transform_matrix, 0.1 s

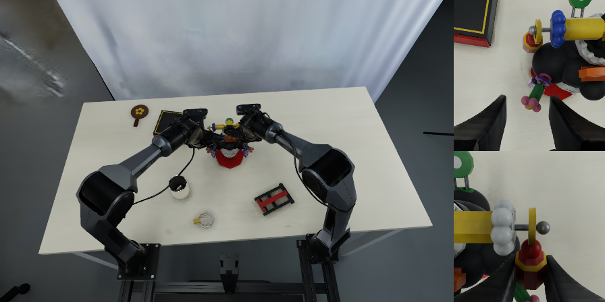R 375 -103 156, 38 -8 -92, -5 -100 6, 21. L 346 65 183, 42 -13 -90, -10 -99 10, 34. Camera -161 4 934, 53 -2 -85, -5 -100 -1
right matrix: 0.922 -0.052 0.383 0.375 -0.024 -0.997 -0.077 -0.103 0.386 0.062 -0.920 0.156; gripper: 0.021
left matrix: 0.902 -0.098 0.421 0.346 -0.044 -0.990 -0.135 0.065 0.430 0.103 -0.897 0.183; gripper: 0.034

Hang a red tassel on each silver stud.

right matrix: 0.919 -0.053 0.390 0.375 -0.025 -0.997 -0.076 -0.102 0.393 0.060 -0.918 0.154; gripper: 0.014
left matrix: 0.922 -0.101 0.373 0.371 -0.076 -0.994 -0.083 0.087 0.379 0.048 -0.924 0.165
